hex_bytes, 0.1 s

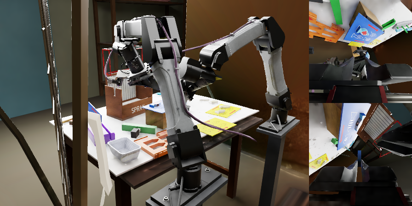R 99 244 991, -52 47 72, -69 -72 -3, 11. L 6 240 968, 40 88 25, 4 -29 96, 36. Camera 427, 0 31 95, 100 1 0

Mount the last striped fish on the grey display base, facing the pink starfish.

6C577889B87F750922FFF7FE80B7EE7E981E89F959
